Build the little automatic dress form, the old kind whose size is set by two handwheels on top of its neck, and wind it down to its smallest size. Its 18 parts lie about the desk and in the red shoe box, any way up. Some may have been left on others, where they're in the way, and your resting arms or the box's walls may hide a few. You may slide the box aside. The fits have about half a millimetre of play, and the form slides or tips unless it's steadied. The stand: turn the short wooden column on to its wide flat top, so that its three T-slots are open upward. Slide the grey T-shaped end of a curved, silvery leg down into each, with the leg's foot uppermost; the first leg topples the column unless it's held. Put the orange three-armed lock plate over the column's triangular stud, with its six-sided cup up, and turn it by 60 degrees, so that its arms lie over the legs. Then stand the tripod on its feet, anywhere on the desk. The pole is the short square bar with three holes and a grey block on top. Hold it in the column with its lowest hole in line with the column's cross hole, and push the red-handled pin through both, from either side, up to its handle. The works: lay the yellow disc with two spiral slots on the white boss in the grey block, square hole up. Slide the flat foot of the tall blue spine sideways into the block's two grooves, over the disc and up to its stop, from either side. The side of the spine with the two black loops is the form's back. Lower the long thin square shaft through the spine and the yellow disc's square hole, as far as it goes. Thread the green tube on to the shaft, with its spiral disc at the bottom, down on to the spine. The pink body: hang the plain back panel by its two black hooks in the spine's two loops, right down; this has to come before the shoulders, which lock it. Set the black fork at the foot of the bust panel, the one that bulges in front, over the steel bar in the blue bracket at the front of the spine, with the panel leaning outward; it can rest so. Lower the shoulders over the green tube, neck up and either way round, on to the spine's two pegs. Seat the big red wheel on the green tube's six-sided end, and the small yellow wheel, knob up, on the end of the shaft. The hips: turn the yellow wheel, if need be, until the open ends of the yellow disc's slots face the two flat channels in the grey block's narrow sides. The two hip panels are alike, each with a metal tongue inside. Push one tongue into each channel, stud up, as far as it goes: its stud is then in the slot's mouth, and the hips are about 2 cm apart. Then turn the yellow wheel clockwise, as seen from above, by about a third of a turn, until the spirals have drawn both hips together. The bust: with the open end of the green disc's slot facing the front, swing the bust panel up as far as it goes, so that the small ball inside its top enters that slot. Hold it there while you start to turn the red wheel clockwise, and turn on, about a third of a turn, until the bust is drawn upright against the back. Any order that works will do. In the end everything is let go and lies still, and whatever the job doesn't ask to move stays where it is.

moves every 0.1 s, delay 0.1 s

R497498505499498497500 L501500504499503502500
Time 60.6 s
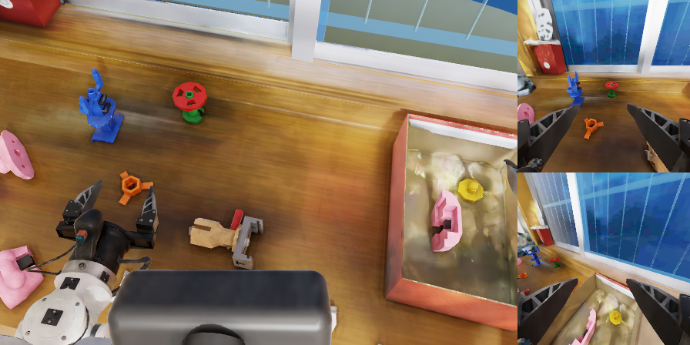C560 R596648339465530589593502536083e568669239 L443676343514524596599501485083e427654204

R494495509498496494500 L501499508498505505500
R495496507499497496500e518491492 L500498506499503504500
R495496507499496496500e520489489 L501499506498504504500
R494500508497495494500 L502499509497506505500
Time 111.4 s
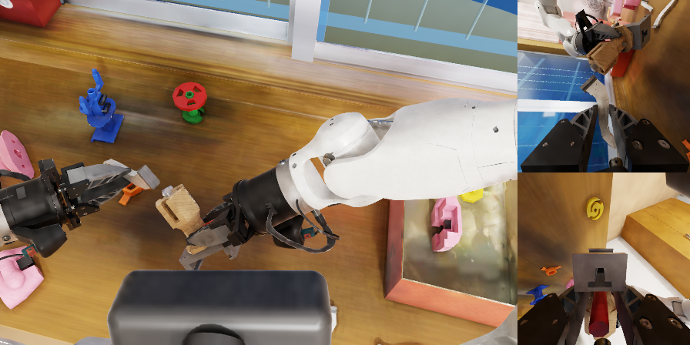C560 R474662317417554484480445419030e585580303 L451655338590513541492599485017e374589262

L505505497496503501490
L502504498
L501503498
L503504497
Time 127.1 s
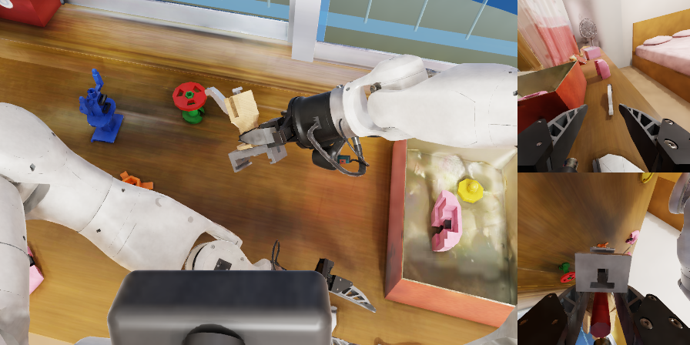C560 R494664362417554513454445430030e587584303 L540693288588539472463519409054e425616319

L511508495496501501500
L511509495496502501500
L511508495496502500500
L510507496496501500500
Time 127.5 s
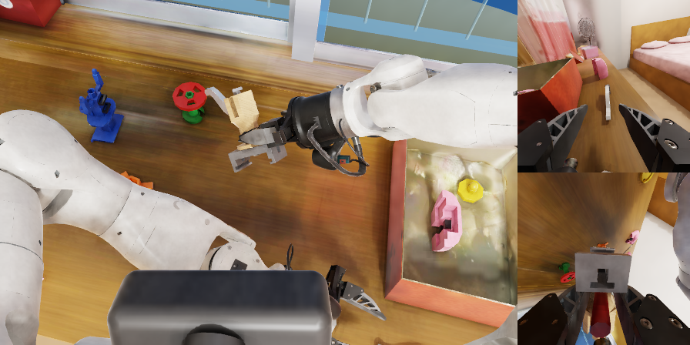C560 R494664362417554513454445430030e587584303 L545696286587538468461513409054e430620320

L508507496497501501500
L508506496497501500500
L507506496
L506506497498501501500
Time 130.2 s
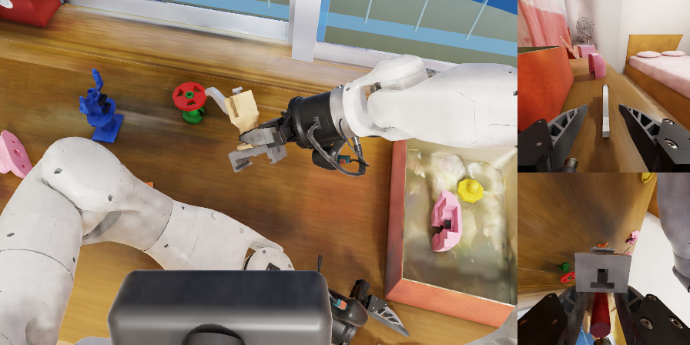C560 R494664362417554513454445430030e587584303 L555705282585534461458500409054e441630318

L500498499
L500496499499500500500
L500497500
L500499501
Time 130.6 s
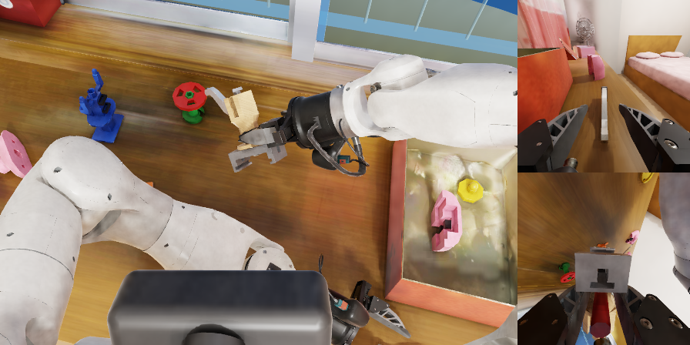C560 R494664362417554513454445430030e587584303 L555704281585534460458500409054e441630318

hold
hold
L502502499500500501476
L505503497500500501476
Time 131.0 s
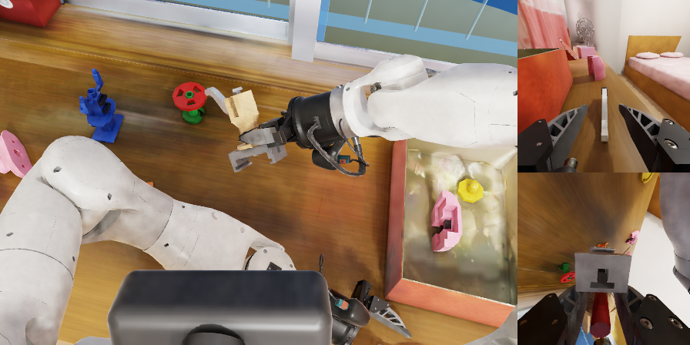C560 R494664362417554513454445430030e587584303 L555704281585534460458499409049e441630318

L512504493500501500486
L515506493
L510504496
L508505497
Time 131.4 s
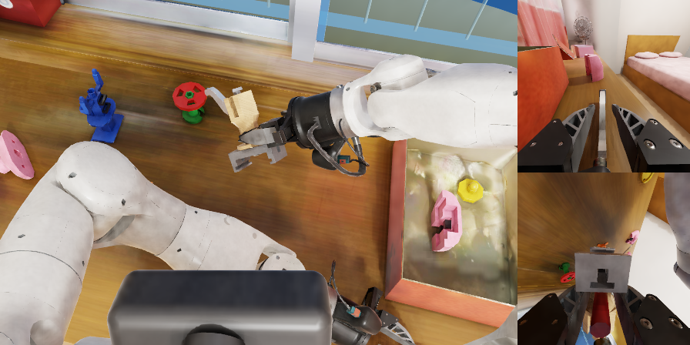C560 R494664362417554513454445430030e587584303 L560705278585534459457499410030e445632317

L509505497
L510504496
L508504499
L505503500
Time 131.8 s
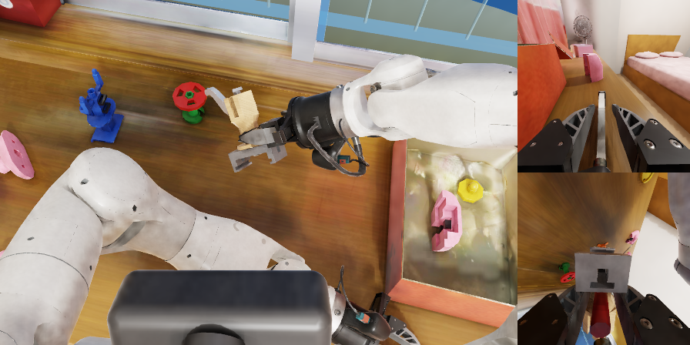C560 R494664362417554513454445430030e587584303 L563707276585534459457499410030e448634316

L505503500
L506503499
L507503498
L505503499
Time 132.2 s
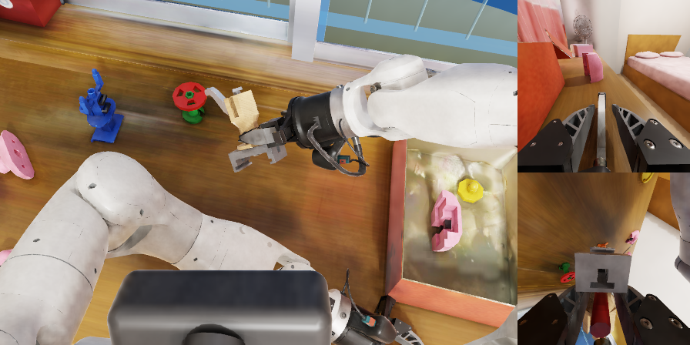C560 R494664362417554513454445430030e587584303 L565707276585534459457499410030e450635315

L502502500
L501501501
L501501501501500500470
L501501501501500500470
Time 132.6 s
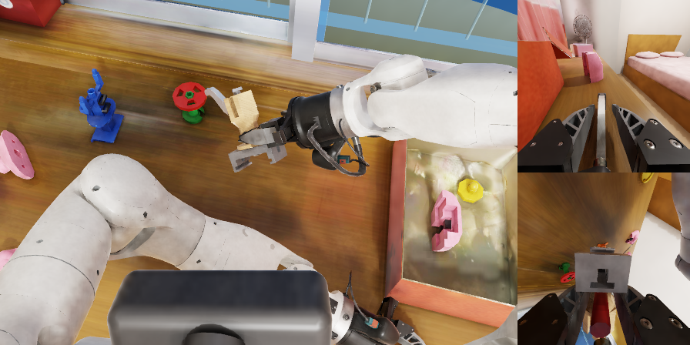C560 R494664362417554513454445430030e587584303 L566708275585534459457499410023e451636315

L500501502500499500485
L500501502500499500491
L500501502500500500491
L500501501500500501491
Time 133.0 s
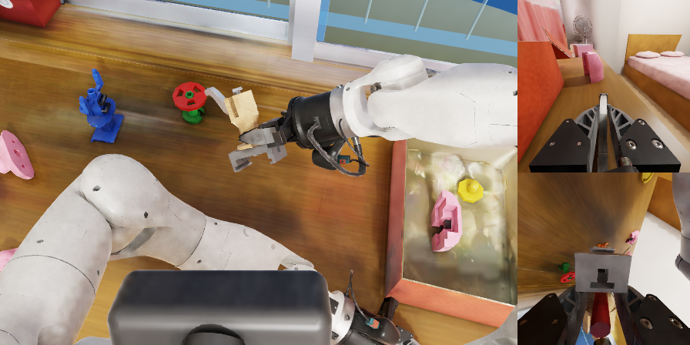C560 R494664362417554513454445430030e587584303 L566708275585534459457499410010e451635315

hold
hold
hold
hold
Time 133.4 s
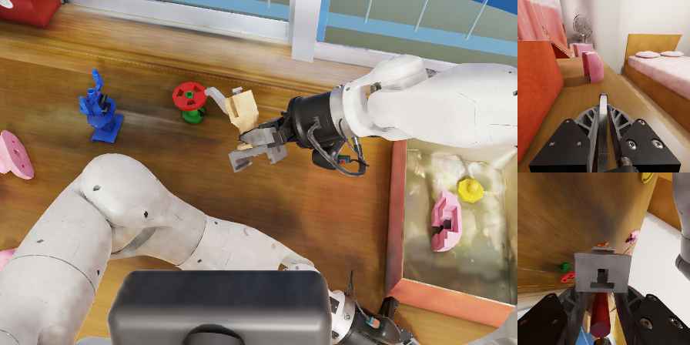C560 R494664362417554513454445430030e587584303 L566708275584535459457499410010e451635315

L499495501
L499489502
L500487502
L497488503503500499491
L493488505504501499491
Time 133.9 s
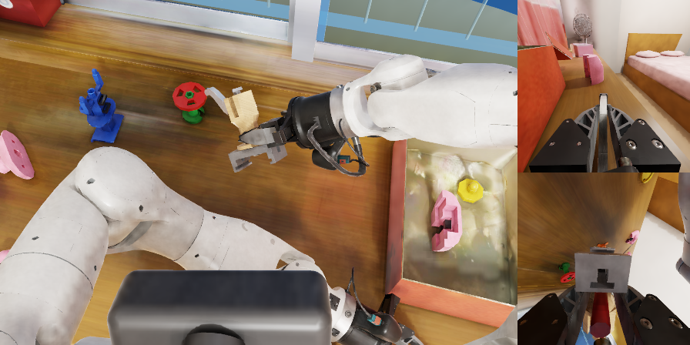C560 R494664362417554513454445430030e587584303 L566705276584536460457500410010e450633316

L491488505504501500491
L491489505505501500491
L492487505505502499491
L492488506504502500491
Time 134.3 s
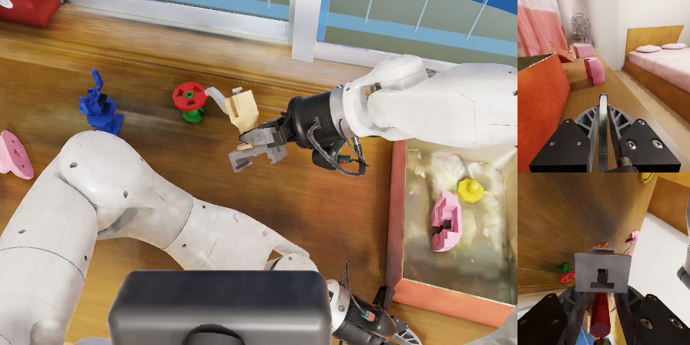C560 R494664362417554513454445430030e587584303 L562701278583539461456506411010e447627319

L495492504
L494493504503501500491
L491494505505501500491
L489493508506501500491
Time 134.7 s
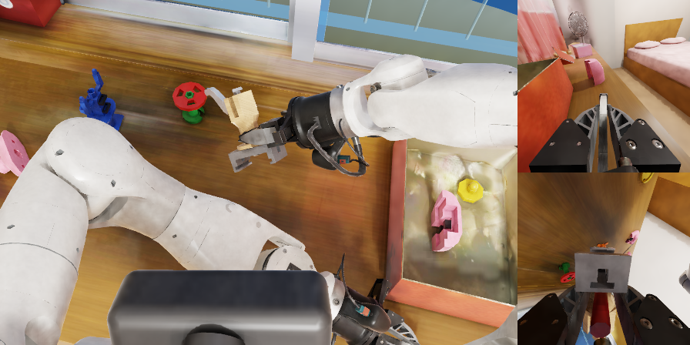C560 R494664362417554513454445430030e587584303 L559698281582542462454511412010e445623320

L488493507506502500491
L489493508506502500491
L489494507506501500491
L493495505504501500491
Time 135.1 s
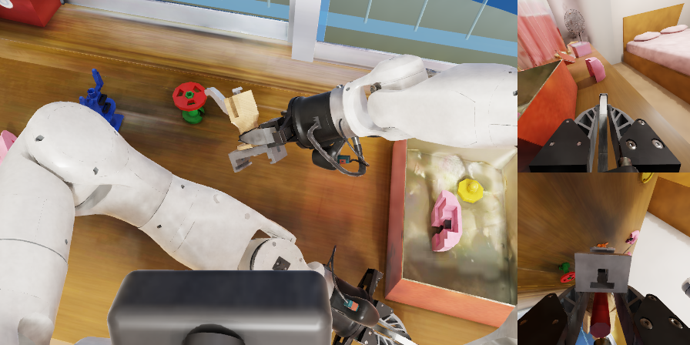C560 R494664362417554513454445430030e587584303 L555696284581546464452518414010e441617321

L492495504504501500491
L490495506505502500491
L489494508506502500491
L489493508506502500491
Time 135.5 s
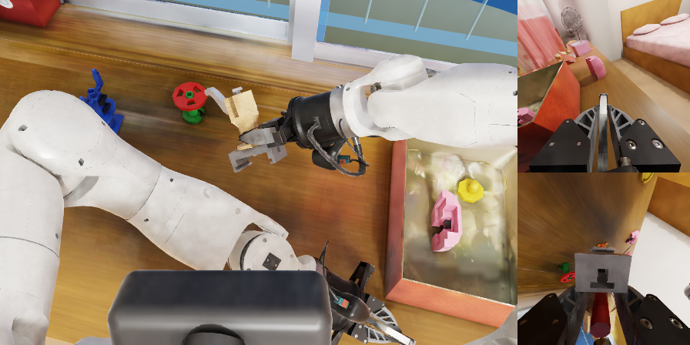C560 R494664362417554513454445430030e587584303 L551694287580549466450524417010e439613322

L489493507506501500491
L489494507506501500491
L493495504504501500491
L493495505504501500491
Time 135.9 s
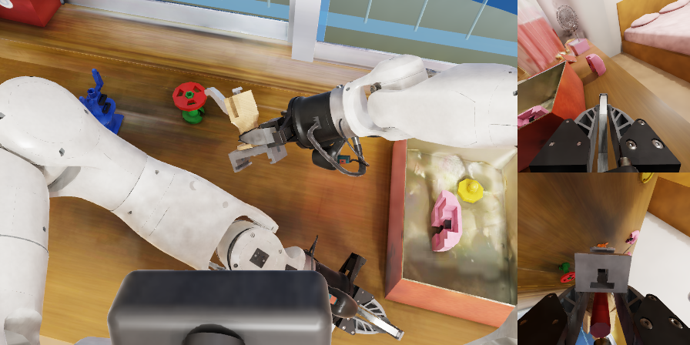C560 R494664362417554513454445430030e587584303 L546692290579552469448531420010e436607322

L490494506505502500491
L489494509506502500491
L489494508506501500491
L489494507506501500491
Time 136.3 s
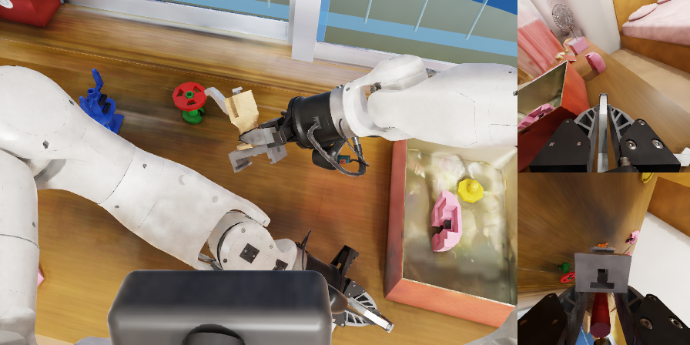C560 R494664362417554513454445430030e587584303 L543691293578555472446537424010e433603322

L489494507506502500491
L493495505504501500491
L493495505504501500491
L490494506505502500491
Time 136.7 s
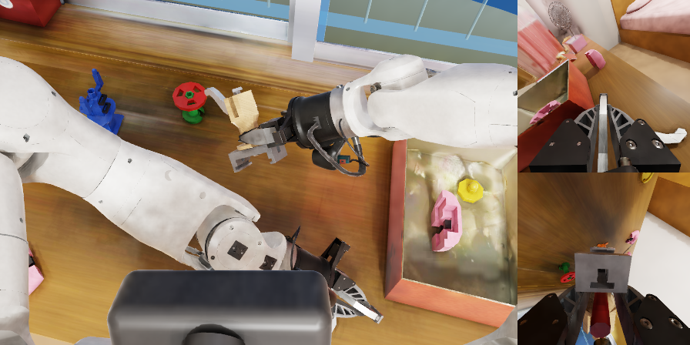C560 R494664362417554513454445430030e587584303 L539689296578558474445542428010e430599322

L489494509506501500491
L489494508506501500491
L489493507505502500491
L489493507506502501491
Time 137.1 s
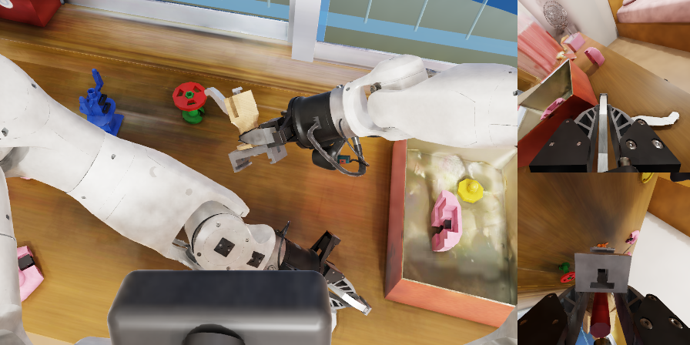C560 R494664362417554513454445430030e587584303 L534687299577560478443548433010e427594320

L493496504504501500491
L493496504504501500491
L490495507505501500491
L489493508506501500491
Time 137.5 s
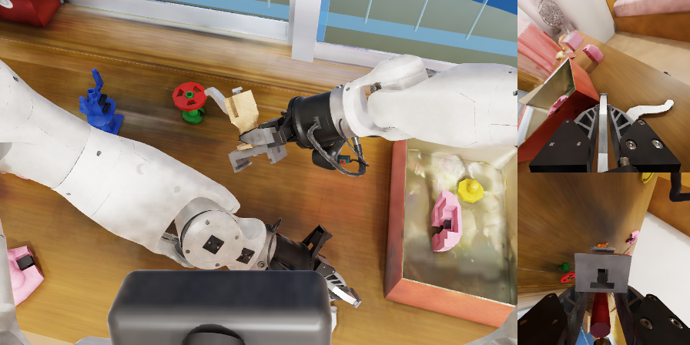C560 R494664362417554513454445430030e587584303 L530685302576562481441552438010e425590319

L489493507506502500491
L490493507506502500491
L490494508505501500491
L493495505504501500491
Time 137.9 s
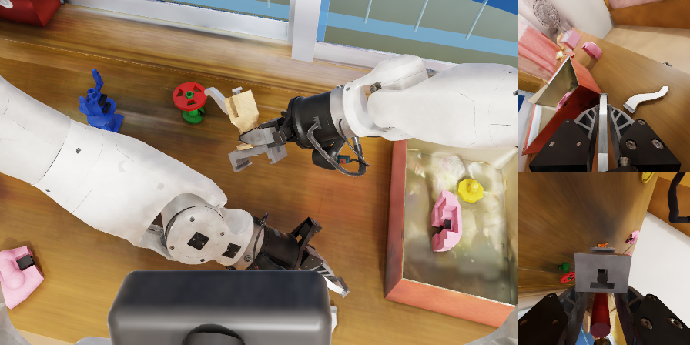C560 R494664362417554513454445430030e587584303 L526683305575565485440557444010e421586317

L492495505504501500491
L490494506505501500491
L489494508506501500491
L490494507506502500491
